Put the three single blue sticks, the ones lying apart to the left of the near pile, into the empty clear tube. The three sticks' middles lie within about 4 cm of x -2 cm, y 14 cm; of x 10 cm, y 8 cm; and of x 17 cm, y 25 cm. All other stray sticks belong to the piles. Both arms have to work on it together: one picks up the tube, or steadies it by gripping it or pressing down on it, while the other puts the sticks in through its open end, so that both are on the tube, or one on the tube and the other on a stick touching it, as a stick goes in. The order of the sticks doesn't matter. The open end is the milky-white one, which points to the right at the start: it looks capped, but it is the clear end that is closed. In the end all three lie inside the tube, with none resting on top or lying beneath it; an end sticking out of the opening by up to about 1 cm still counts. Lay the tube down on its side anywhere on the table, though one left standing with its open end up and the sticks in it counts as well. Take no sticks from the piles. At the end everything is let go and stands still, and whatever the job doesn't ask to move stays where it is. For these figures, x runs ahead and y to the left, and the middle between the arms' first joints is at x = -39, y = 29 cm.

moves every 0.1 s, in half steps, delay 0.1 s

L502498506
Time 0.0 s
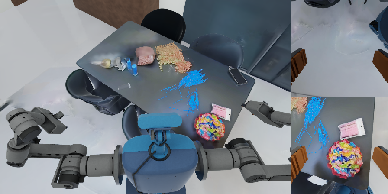C559 R632692348498581558581536453068 L388693331496596529576521439068

L505492522
L510486545
L517484569
L524486593
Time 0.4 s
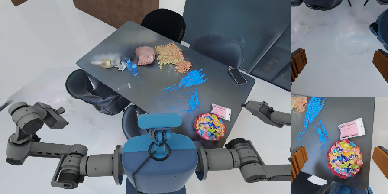C559 R632692348498581558581536453068 L390691338497596529576521439068

L528492616500502502500
L535504636502504504500
L543520652502504506500
L550540665502508510500
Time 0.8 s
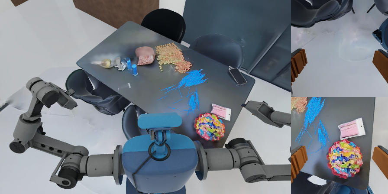C559 R632692348498581558581536453068 L397691366496595530575522438068

L558564669503512512500
L566588663503514514500
L575608654503518516500
L583626638503520516500
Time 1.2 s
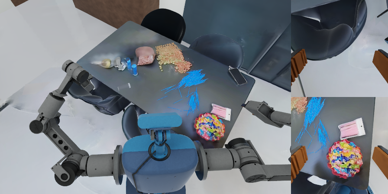C559 R632692348498581558581536453068 L409707402490594533566531431068

L590638619503522516500
L596642595503526516500
L593638571503526514500
L590630546501524512500
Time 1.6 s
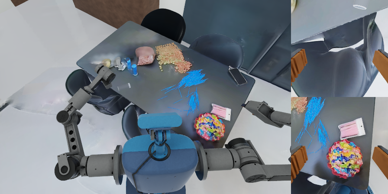C559 R632692348498581558581536453068 L428737427485591538548540422068

L585614528500522510500
L571590515500520508500
L554564507502516504500
L532536502502508502500
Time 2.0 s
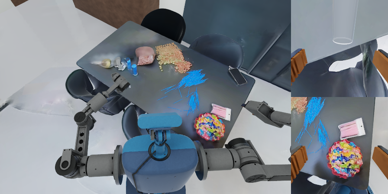C559 R632692348498581558581536453068 L443760433485590540532543416068

L514510501
L506498500
L502496500
L502496500
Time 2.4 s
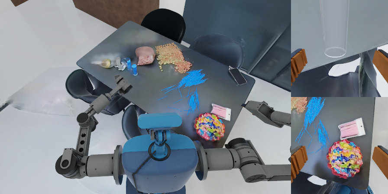C559 R632692348498581558581536453068 L446763433485590541530543415068

L504496500
L504496502
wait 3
R500498502
R500496510500496496500
R497492520498490490500
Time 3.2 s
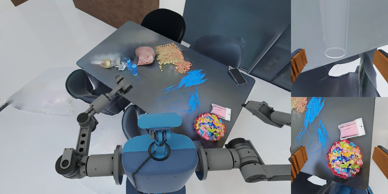C559 R632692349498581558581536453068 L446763433485590541530543415068

R495488530497486486500
R492486540497482482500
R487486551497478480500
R481488561495474476500
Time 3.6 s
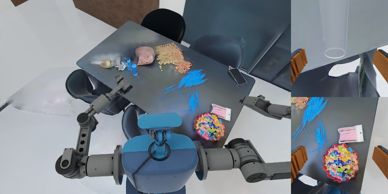C559 R631689356500582557590525463068 L446763433485590541530543415068

R475492571493470472500
R466498580493464472500
R458506586493460470500
R450516592492458468500
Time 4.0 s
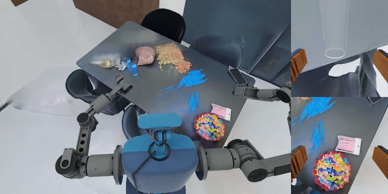C559 R625688372504584554599503487068 L446763433485590541530543415068

R439526597492454466500
R427540599492450466500
R417554598490448467500
R407568594490446467500
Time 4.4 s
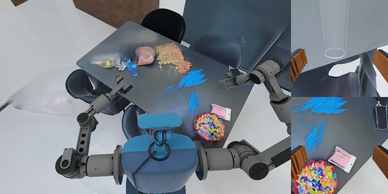C559 R611694394507586551594478524068 L446763433485590541530543415068

R398582585489444469500
R390594575489442471500
R385604563489440473500
R380610548491442476500
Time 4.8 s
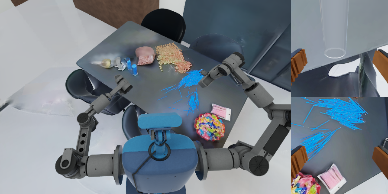C559 R589712412505588547567462564068 L446763433485590541530543415068

R376614534491442478500
R379614520491442480500
R380612506493446484500
R384608492495450488500
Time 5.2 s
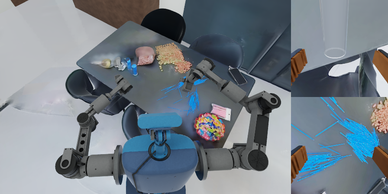C559 R563736419500590543526458587068 L446763433485590541530543415068

R391600483495452488500
R401588477494456490500
R413578472496462494500
R425566470496468496500
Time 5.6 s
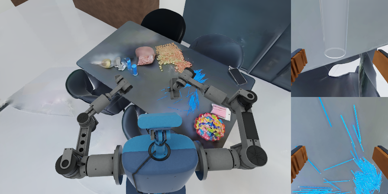C559 R541756416494592539490461591068 L446763433485590541530543415068

R441550475498476496500
R455536480498482498500
R473520487498490500500
R490506496
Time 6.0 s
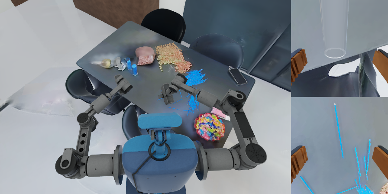C559 R530766411490593536474462589068 L446763433485590541530543415068

hold
hold
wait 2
R500506504500496500460
R498512510500494500460
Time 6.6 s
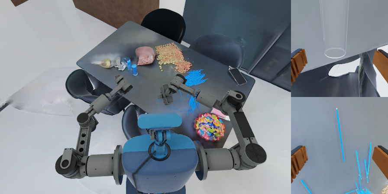C559 R529767411489593536473462589054 L446763433485590541530543415068

R497514512500494500460
R497514512500494500469
R499512512500494500495
R498512510500494500500
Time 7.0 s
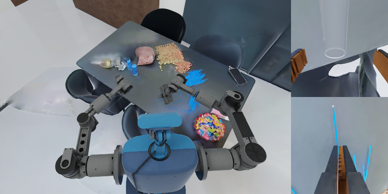C559 R529769414487593536469462587000 L446763433485590541530543415068

R498512510500494500500
R497514512500494500500
R497514512500494500500
R497514512500494500500
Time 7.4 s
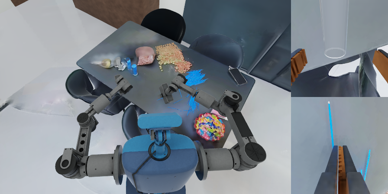C559 R529772417486593535465462586000 L446763433485590541530543415068

R497514512500494500500
R495516512500494500500
R498516506
R500518502
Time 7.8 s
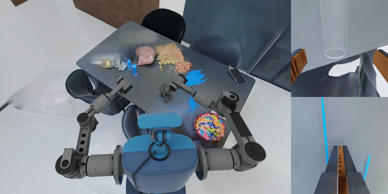C559 R528775419484593534461462584000 L446763433485590541530543415068

R500512502
R498506500
hold
hold
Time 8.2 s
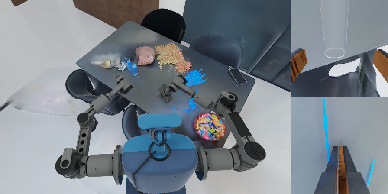C559 R528778419484593534461462584000 L446763433485590541530543415068

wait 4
R500500500
R500498500
hold
hold
R502500498
R502500494
R507500488
R511502483500504500500
R511502481500508500500
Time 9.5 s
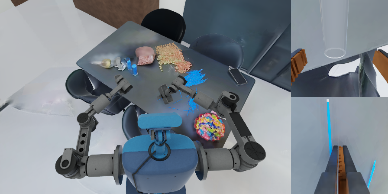C559 R528777417484592535461462584000 L446763433485590541530543415068

R511502481500506498500
R511504481500506498500
R509502478500506500500
R509500476500506500500
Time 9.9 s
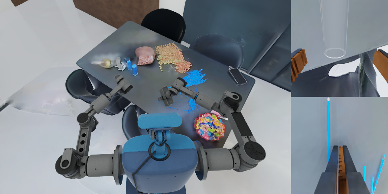C559 R530778414486592536466461585000 L446763433485590541530543415068

R511502475498508500500
R511502475498506500500
R511502477500506500500
R511502475500508500500
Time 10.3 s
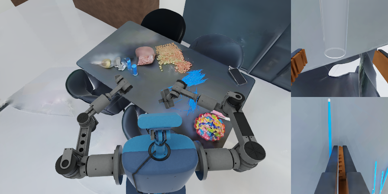C559 R532778409487592537470461587000 L446763433485590541530543415068

R509500476500508500500
R507502482
R505502486498504498500
R504500490
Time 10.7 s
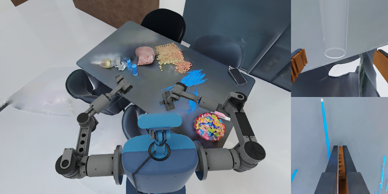C559 R533778405489592538473461588000 L446763433485590541530543415068

R502500490
R500502498
R498502504
R500486500
